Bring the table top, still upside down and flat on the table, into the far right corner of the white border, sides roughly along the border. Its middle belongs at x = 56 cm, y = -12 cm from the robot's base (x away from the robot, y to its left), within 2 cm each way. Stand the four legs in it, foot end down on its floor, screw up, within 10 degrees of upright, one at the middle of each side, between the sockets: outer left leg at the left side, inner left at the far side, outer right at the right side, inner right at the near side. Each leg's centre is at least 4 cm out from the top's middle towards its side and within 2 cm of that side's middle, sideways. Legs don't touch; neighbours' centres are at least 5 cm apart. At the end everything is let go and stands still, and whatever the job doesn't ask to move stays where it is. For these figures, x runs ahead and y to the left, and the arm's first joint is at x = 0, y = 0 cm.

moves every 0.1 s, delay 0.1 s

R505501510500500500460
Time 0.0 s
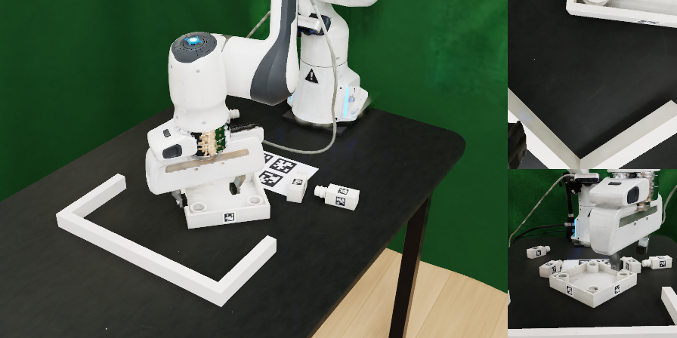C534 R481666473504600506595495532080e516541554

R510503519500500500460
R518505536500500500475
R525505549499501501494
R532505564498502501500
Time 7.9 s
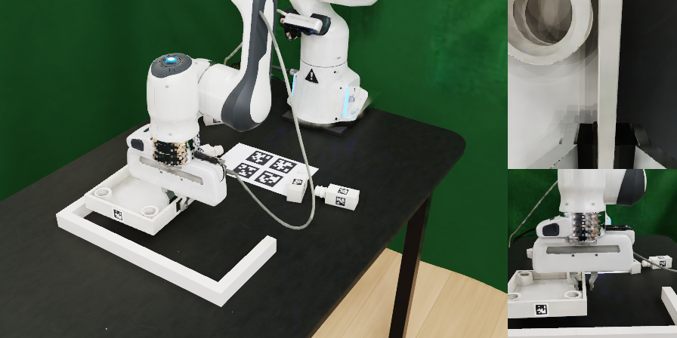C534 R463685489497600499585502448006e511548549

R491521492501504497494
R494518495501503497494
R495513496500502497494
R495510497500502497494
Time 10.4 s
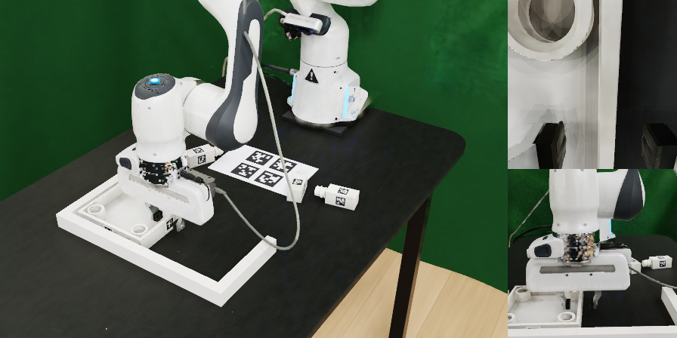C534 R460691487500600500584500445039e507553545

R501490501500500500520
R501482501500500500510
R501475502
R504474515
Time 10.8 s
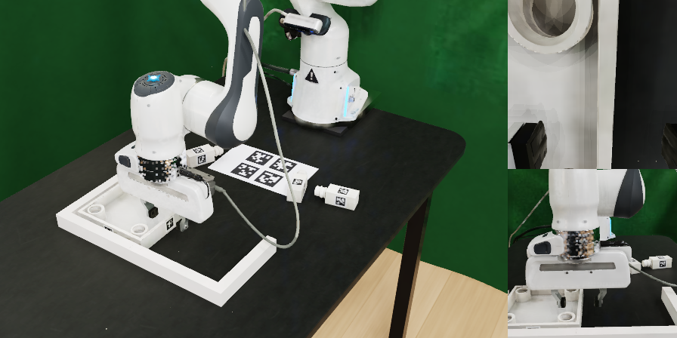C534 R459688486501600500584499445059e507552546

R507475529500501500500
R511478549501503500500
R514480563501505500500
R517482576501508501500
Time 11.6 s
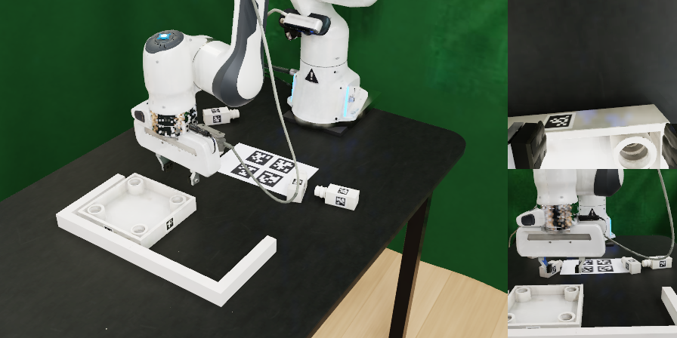C534 R465680519504600504575500434059e513538562

R525491585500521502500
R523493572499521503500
R520495562498520503500
R516496546498516503500
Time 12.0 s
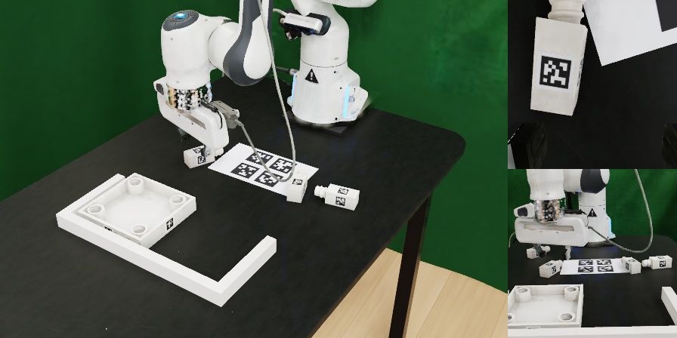C534 R471680542505600505561501421059e516532571

R512497534498512503500
R506497519499508504500
R503496509499505504500
R501496503499503503500
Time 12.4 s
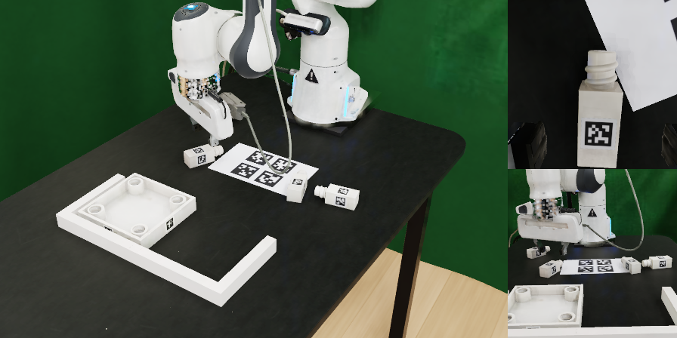C534 R474680550505600504554501416059e516531574

R500496500499502503500
R500496500499502503500
R501496500499502503500
R501497500499502503500
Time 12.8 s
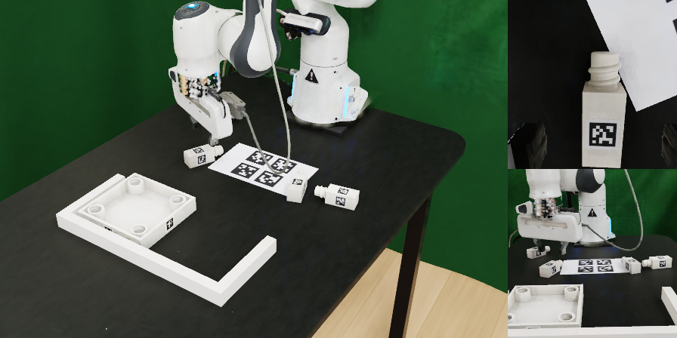C534 R474680551504600504552501415059e517531575

R502498500
hold
hold
hold
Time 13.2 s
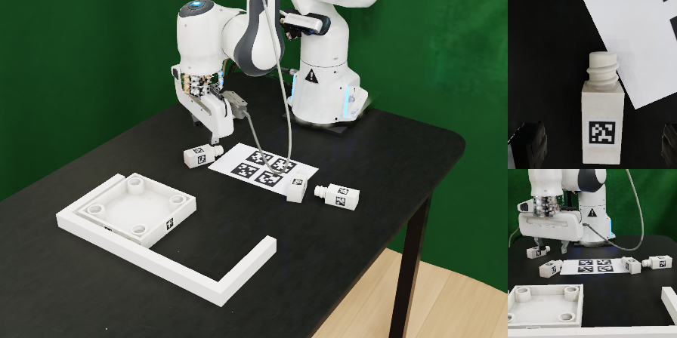C534 R474679551502600503551501414059e518530575

hold
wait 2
R499505499497500505500
R498510498493500510500
R501522500491500512500
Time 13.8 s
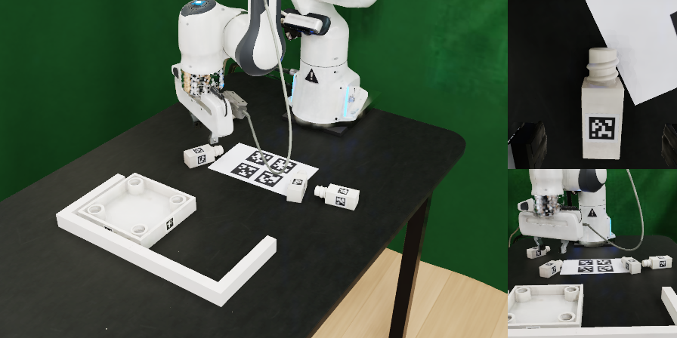C534 R474679550497600500551501414059e515531575

R502535504491500512500
R501540506494500508500
R501542504497500503500
R502536500
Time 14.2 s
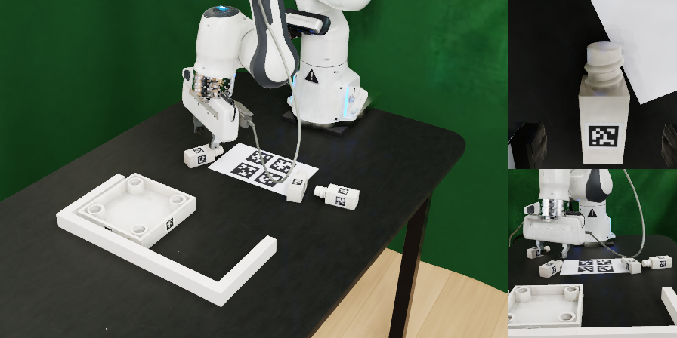C534 R475686552485599493550501413059e505537573

R502528497
R500519495
R498512496
R497508496
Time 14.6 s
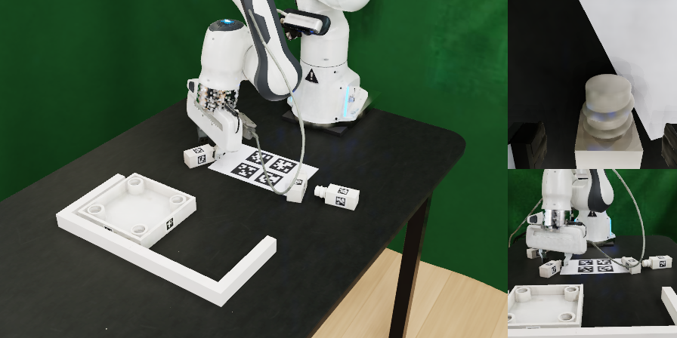C534 R476691552485599493550501413059e497543570

R497506496
R497506496
R497506497
R497506498500499499460
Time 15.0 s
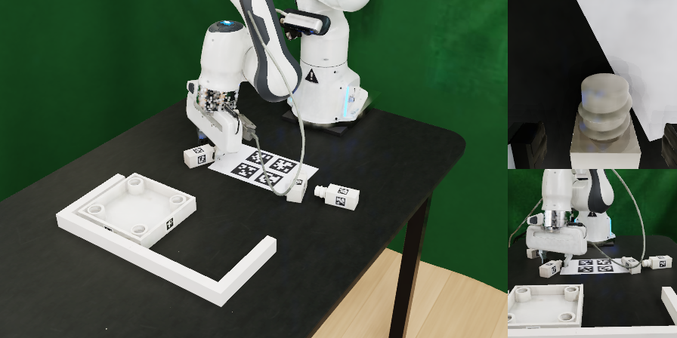C534 R476691551485599492550500414059e496543570

R498505499500500499460
R499504500500500500460
R500502500500500500471
R501502500500500500471
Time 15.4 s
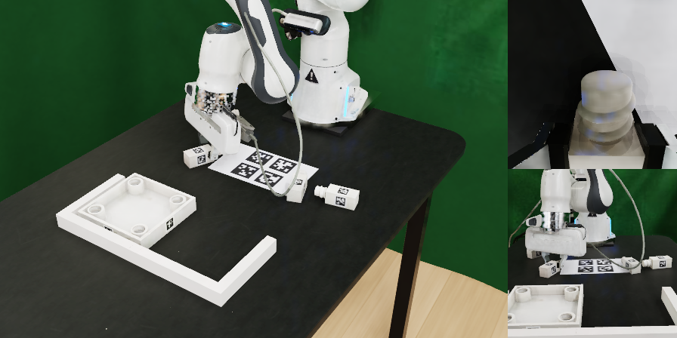C534 R475692551486599491551500414029e494544570

R501502500500500500471
R501502500
R501502500
R501502500
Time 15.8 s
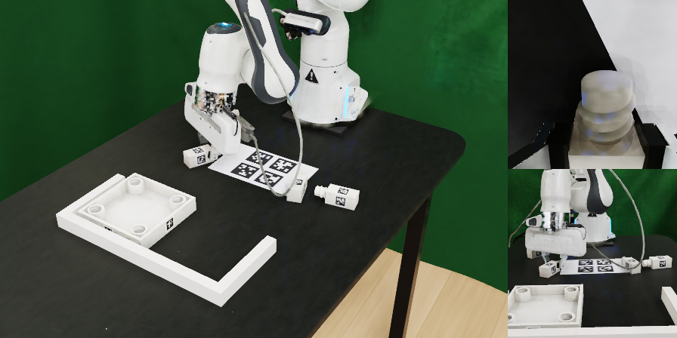C534 R475692551485599491551500414029e495543571

R501502500
R501502500
R501502500
R501502500
R501502500
R500497500
R500491499
R495482496501499499490
R490473492502498499490
R482465487504496500490
R477461484505495501490
R477462480505493501490
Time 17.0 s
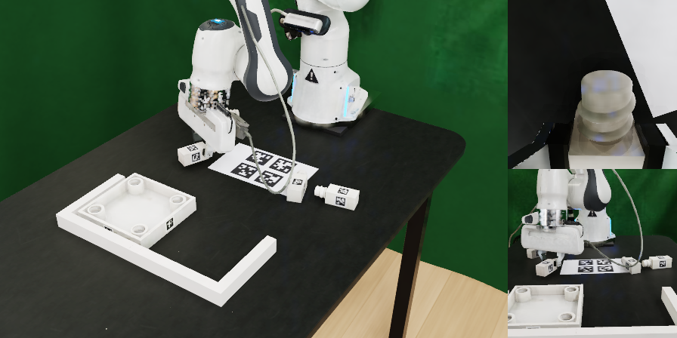C534 R469688549486599494554503416029e502540570

R479465478505491500490
R482471478505490500490
R483475479506489500490
R483478479508487500490
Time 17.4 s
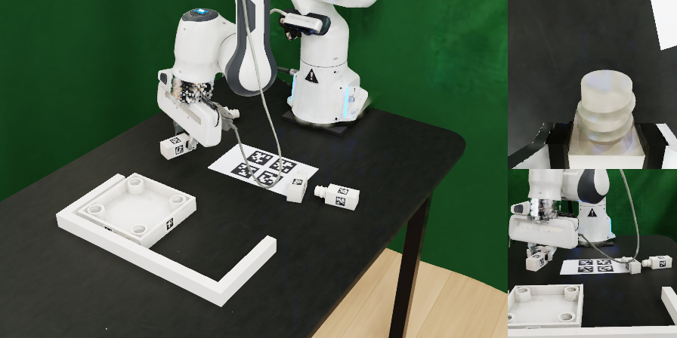C534 R461680544484599499562510422029e515535565

R481480478510484500490
R479482475514479501490
R476484474518476502490
R476487472523472504490
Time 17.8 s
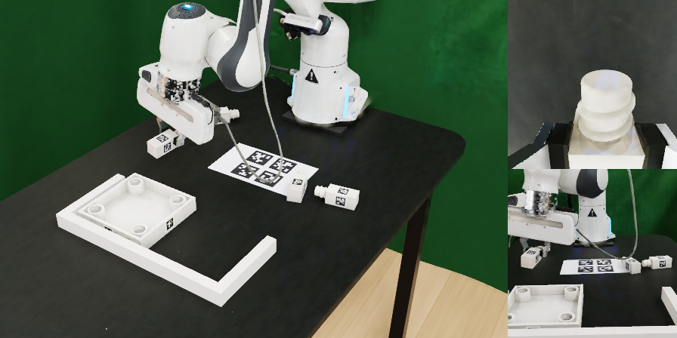C534 R456675538482598505575517436029e523535560

R476488471527469505490
R478490471530467507490
R480490472532466508490
R482491474534466509490
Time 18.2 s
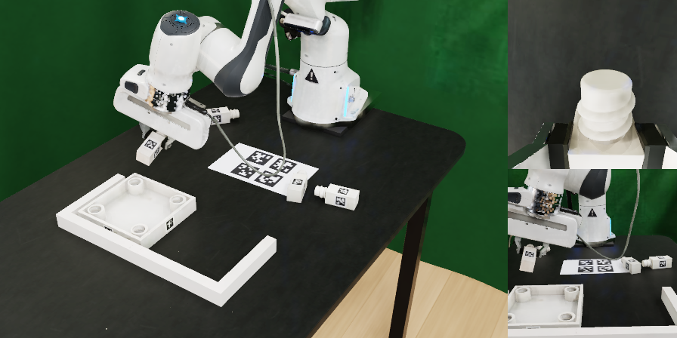C534 R449671528472593524591534476029e533541549

R484491476535467510490
R487490477537468511490
R489489477538469512490
R492489477539471513490
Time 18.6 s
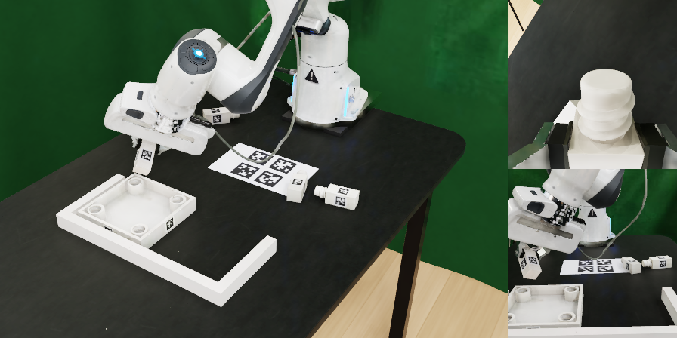C534 R446671522453579540588541523029e544551538

R494488476540473513490
R496488476541475514490
R498487476542477514490
R501487476542480514490
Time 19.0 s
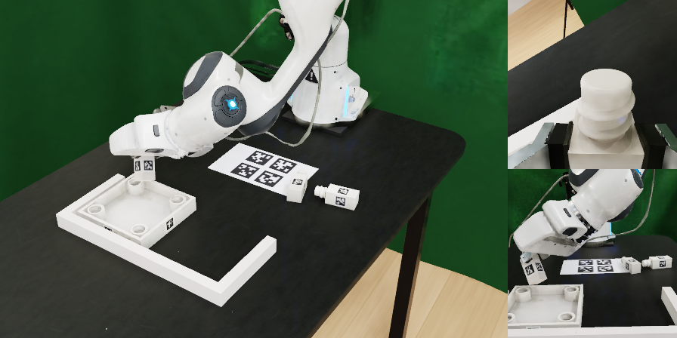C534 R445670515433555551572531562029e556564529

R504488476542482513490
R508491477539486511490
R509494478535489510490
R508503485523493508490
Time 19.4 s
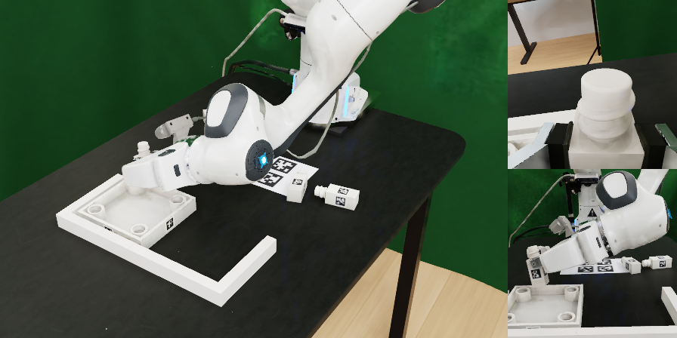C534 R447670510420527554558506581029e565577525

R506512491513497506490
R503512496506499505490
R502508498502500504490
R501501497500501503490
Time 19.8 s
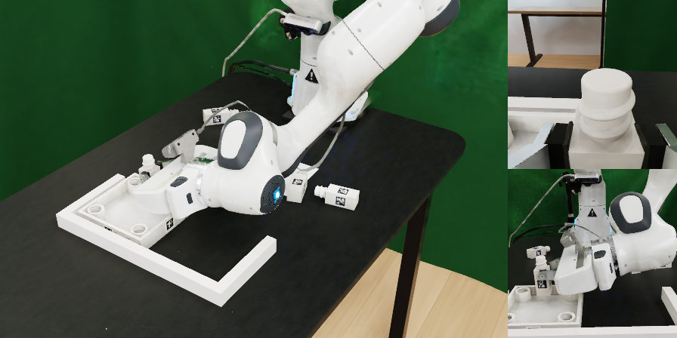C534 R449677509417517553554497584029e568586523

R501495496498502503490
R502492495497502503490
R502491495497503502490
R503491496497503502490
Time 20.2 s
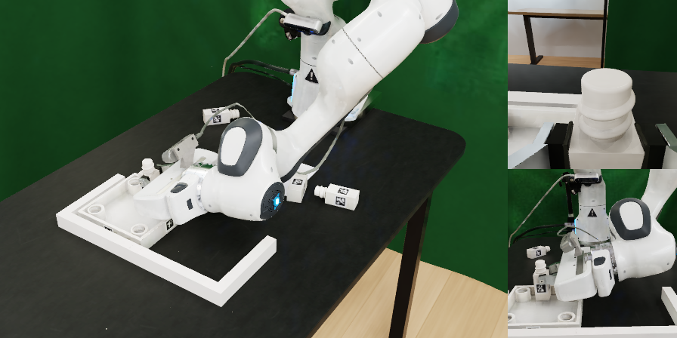C534 R448678509417517553553496585029e568588522

R503491497497503502490
R505498499497502502490
R506506502497502501490
R506510503
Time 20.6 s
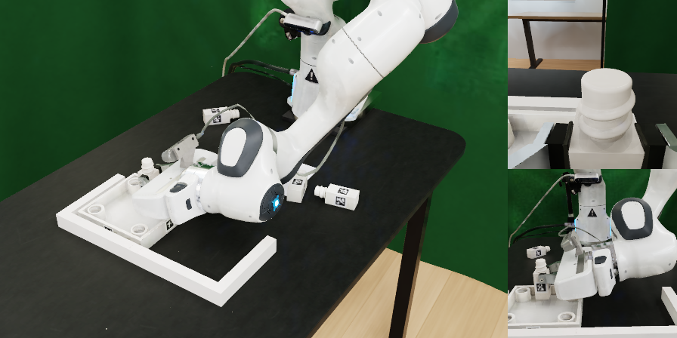C534 R448677508417515554554498584029e567588522

R504512503
R502508502
R501505501
R500502500
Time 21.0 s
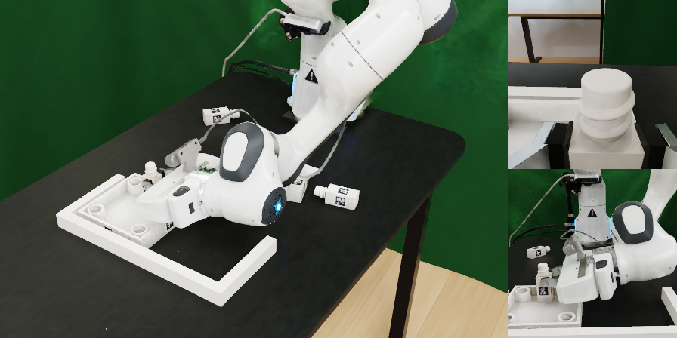C534 R449680509418517554555499584029e567589522

hold
hold
R501501501
R501501501
hold
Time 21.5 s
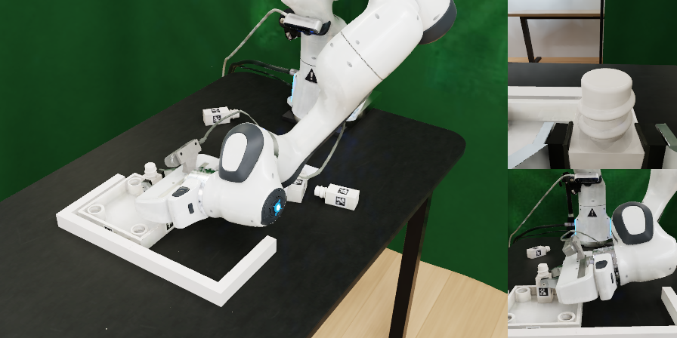C534 R449680509418516554555499583030e567589522

hold
R500501501500500500529
R500501501500500500529
R500501501500500500523
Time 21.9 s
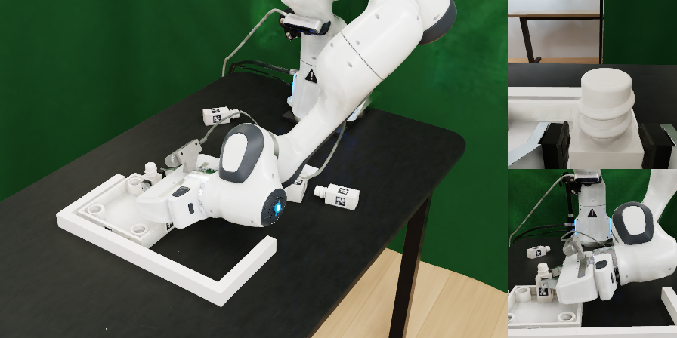C534 R449680509418516555555500583053e567589522

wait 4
R504497497
R508493495
R515487490
R523481485
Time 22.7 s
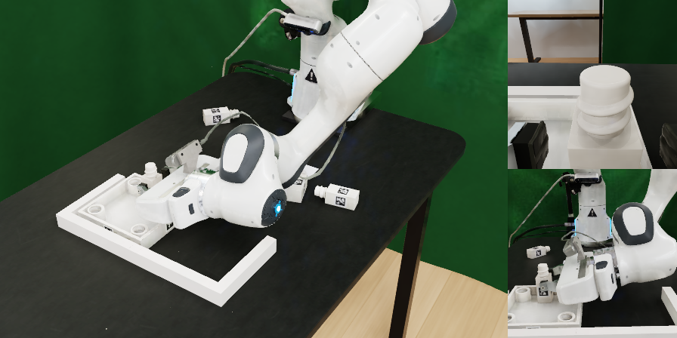C534 R450680509418516555555500583057e567588522

R532477482498505500500
R538475482496511500500
R541477482493519500500
R541481482491526499500
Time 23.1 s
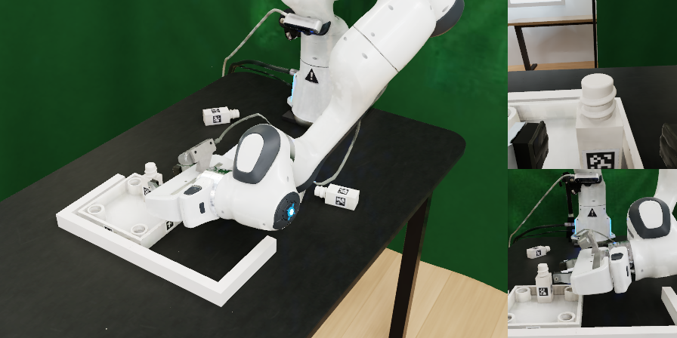C534 R459674504422515561563506578057e569585524

R539486482487533499500
R537490481484537499500
R534493481479540499500
R532495482475542500500
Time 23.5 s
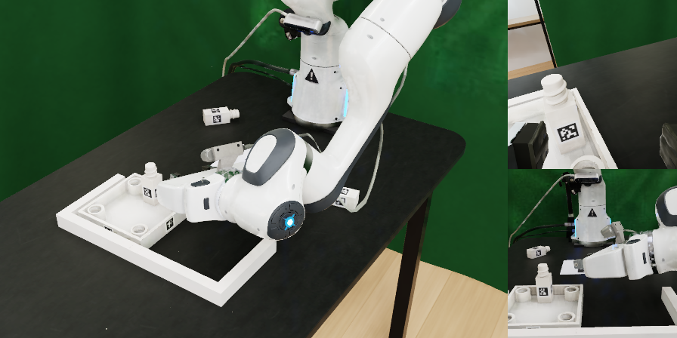C534 R471671501444522580583515554057e567583524

R533497485471540500500
R535497487468538501500
R538497493464533501500
R541497498461528501500
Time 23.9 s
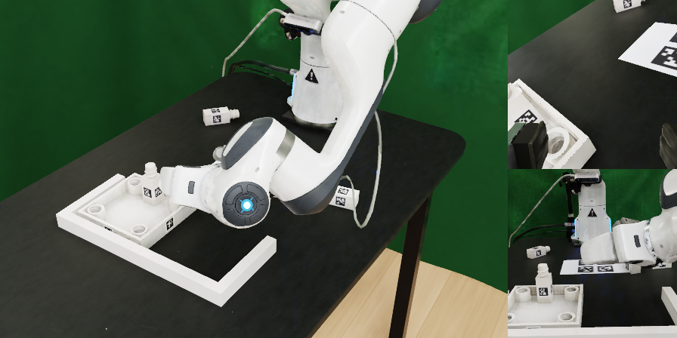C534 R481673496479547586596525510057e559578523

R541498507458521501500
R542498516457516502500
R544499527457510502500
R546500534458506501500
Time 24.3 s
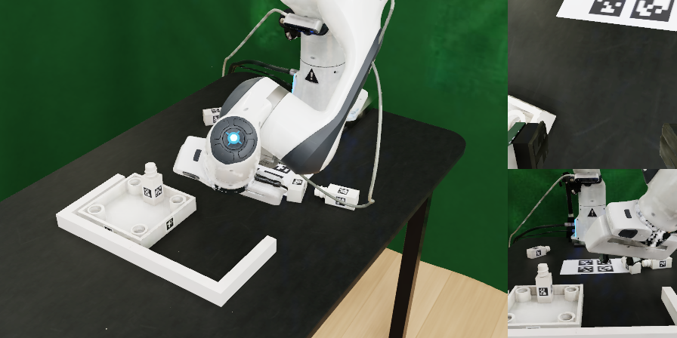C534 R491674494494581559594524477057e559559533

R547501542460502500500
R547501547461499499500
R546501551464497497500
R545501553467495496500
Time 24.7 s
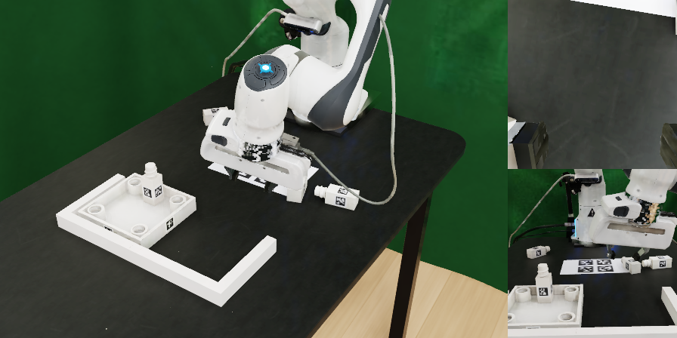C534 R501677501492596528593517469057e560544547

R542500551472494495500
R538499548476493496500
R530496542481493498500
R522494537485493499500
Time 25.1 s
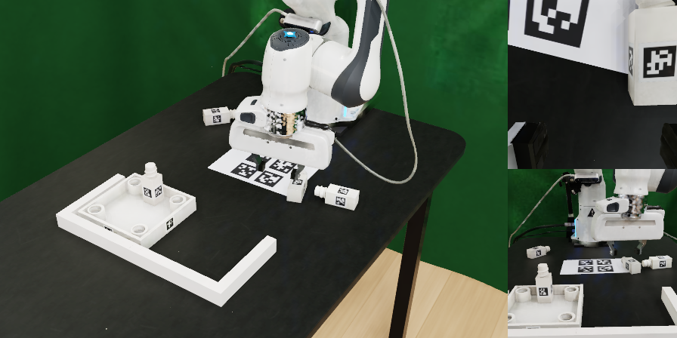C534 R514680513496600502595505468057e551534558

R516493534488494501500
R513494532491494502500
R512495530493494503500
R514497528495494504500
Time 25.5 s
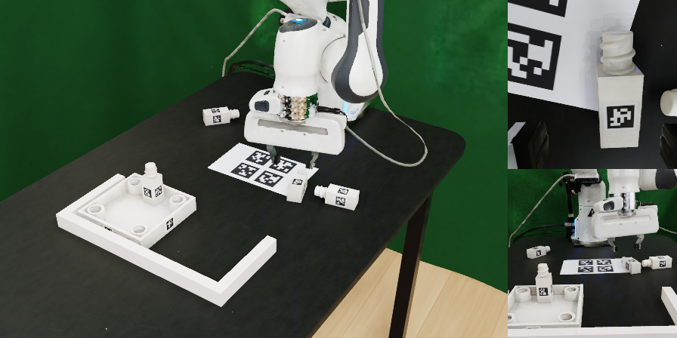C534 R522680523500599490595497469057e545532561

R515498524497495505500
R515499521499495505500
R508499515501495505500
R500499511502495505500
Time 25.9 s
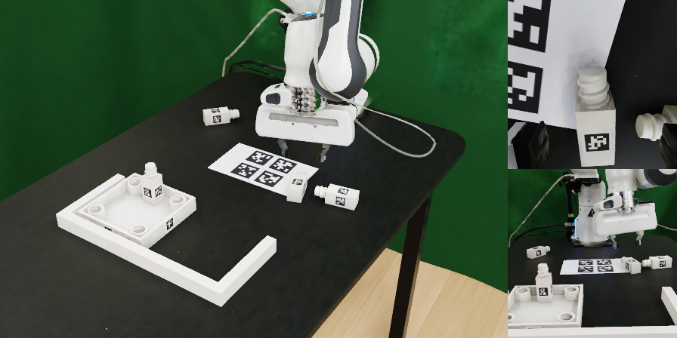C534 R528680527500599485595495470057e546532561

R494499509503496505500
R491499509503497505500
R491499510503497505500
R491499510503497505500
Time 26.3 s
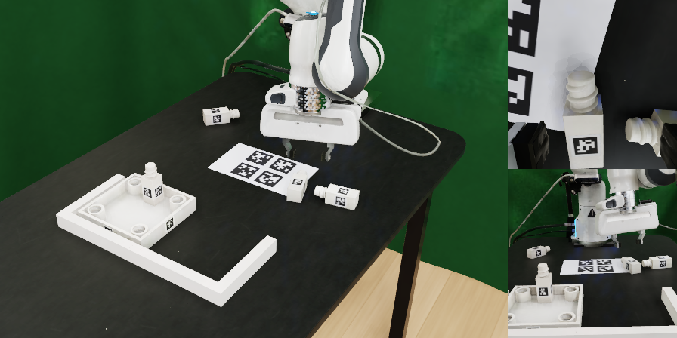C534 R529679527500599484596495471057e547532562

R492499510503497505500
R495500508502498504500
R498500506
R500500504
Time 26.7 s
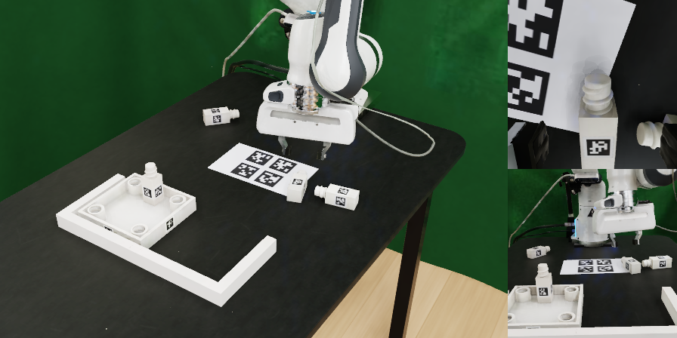C534 R527679529497599486596499473057e548532561

hold
hold
hold
hold
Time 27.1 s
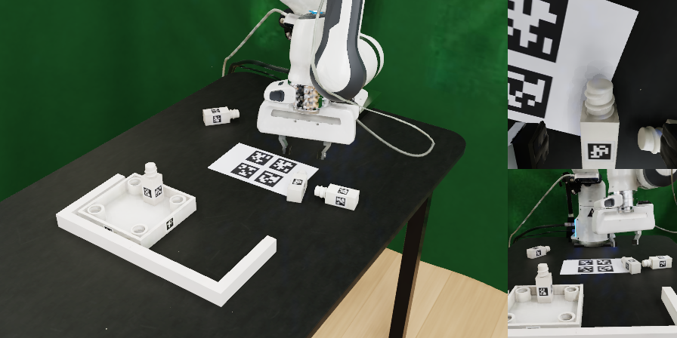C534 R527679529496599487597501474057e548532561

hold
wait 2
R500506497
R499513493
R499524492
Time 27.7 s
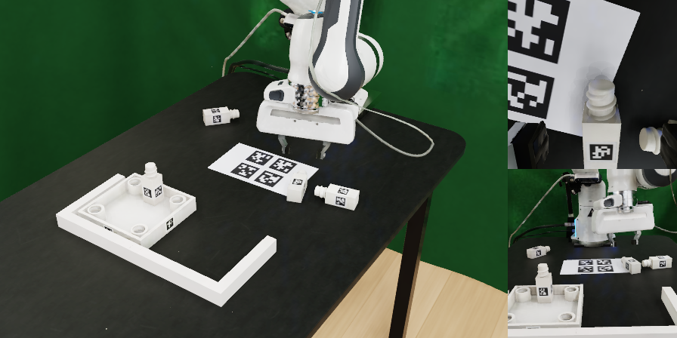C534 R526680530496599487596501474057e549533560

R499533490
R498536491
R497536492
R498530495
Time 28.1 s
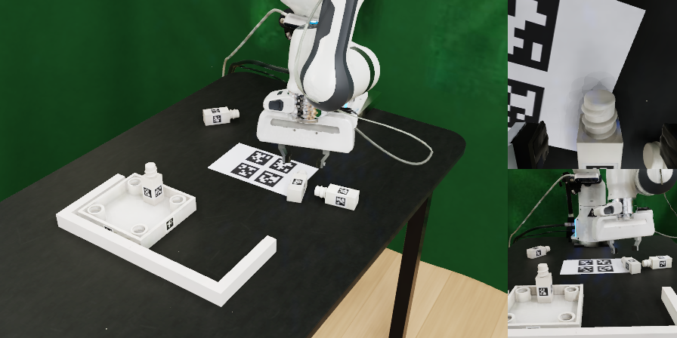C534 R527687529497599486596500473057e553537554

R499524497
R499516497
R500510496
R500506495
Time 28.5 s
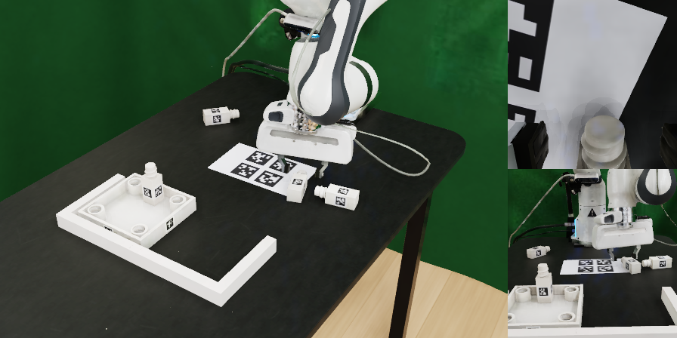C534 R526692530495599488596501474057e557542549

R500504494
R500504495
R500504495
R500504496499501499460
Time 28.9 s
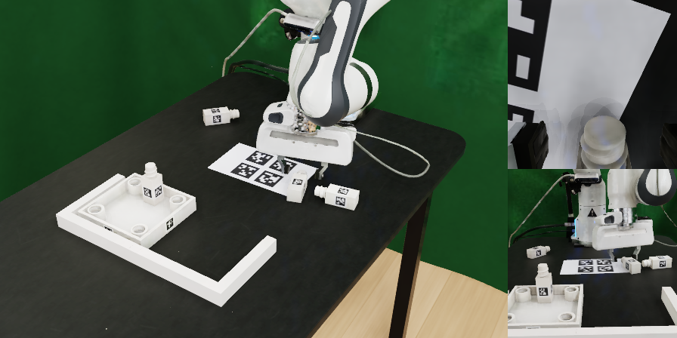C534 R526692529496599487596501474057e558542548

R500503498500501499460
R500502499500500499460
R500501500500500500476
R500501500500500500476
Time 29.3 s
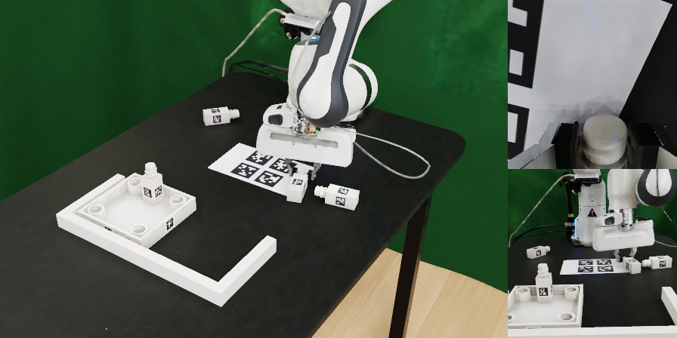C534 R526692528496599486596500474024e558543548

R500501500500500500476
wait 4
R499497499
R499493499
R489489492
R479485485
R467480476501499501490
R460476470501499502490
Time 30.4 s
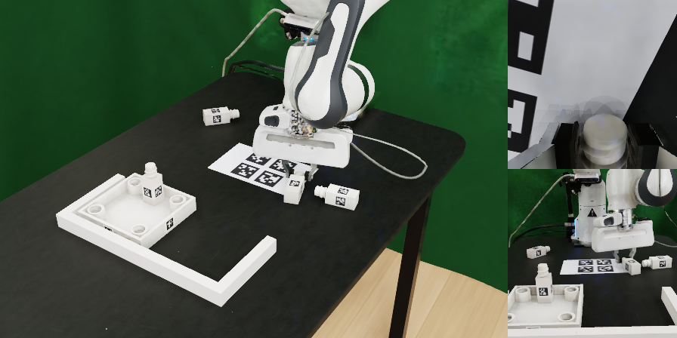C534 R522692526497599487597500476024e554542547

R458473466501498503490
R458471464501498504490
R460471464500497504490
R462471465500496505490
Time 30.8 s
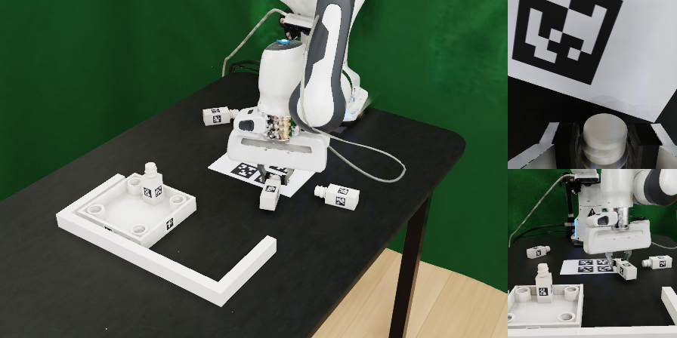C534 R508688516495599491598503479024e545541547

R460470465501494506490
R458469467503493507490
R454468465505490507490
R450468461507487508490
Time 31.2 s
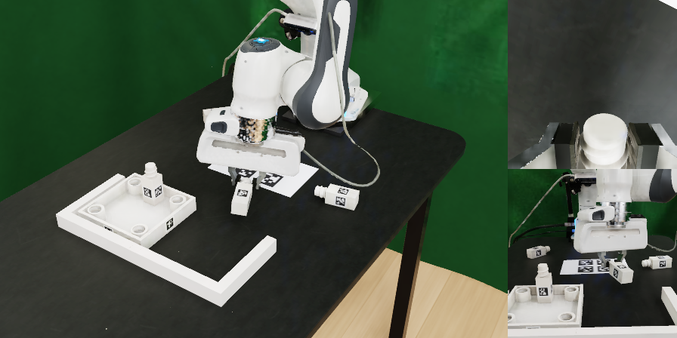C534 R493681506489599494599510489024e543540548

R442469458512482510490
R435472457517478513490
R432475461524475515490
R433478465530474517490
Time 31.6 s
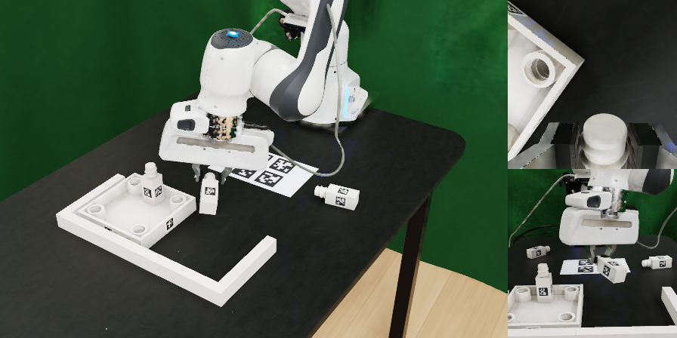C534 R474672495480598505597519512024e547543545

R438481471535473519490
R441483476539473520490
R447485482542475521490
R451486487543477522490
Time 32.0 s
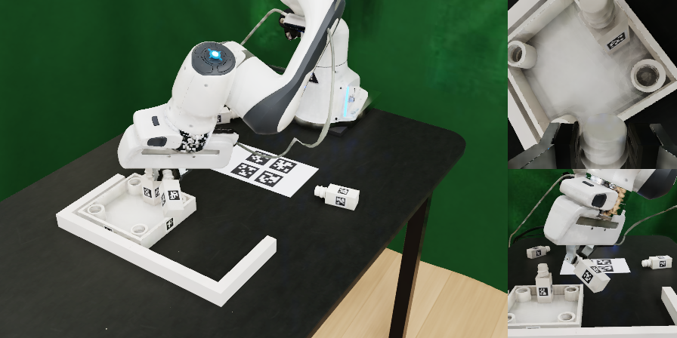C534 R456666490460586531586524545024e552555535

R456487491544479524490
R460487493544480525490
R464488496543482526490
R468489497542483526490
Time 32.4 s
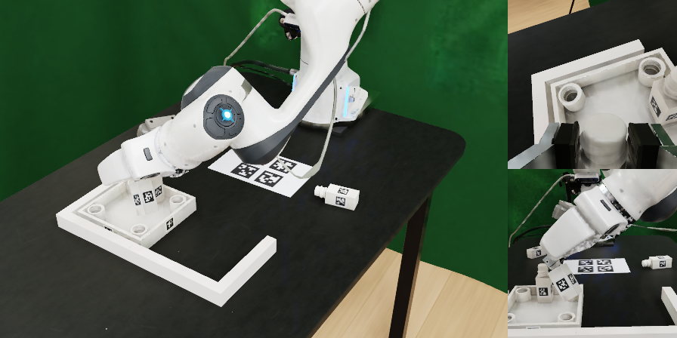C534 R446664490439561550572517568024e558571526

R473493499538486525490
R477497500534487523490
R483508497523491517490
R489517494514494512490
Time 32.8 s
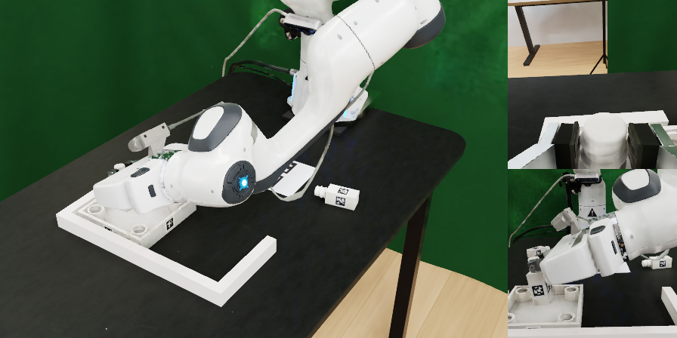C534 R437664491420522556557501582024e564592521

R493517492507497507490
R496515491503499504490
R498509493
R499505495
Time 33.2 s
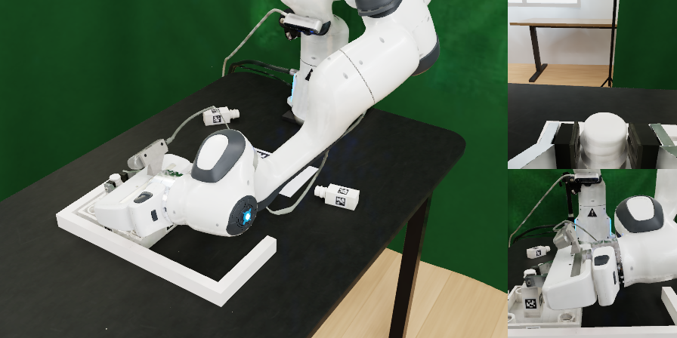C534 R436669490417512554554497584024e564602520

R499502497497501500490
R500501498497502500490
R500501498497502500490
R501501498497501500490
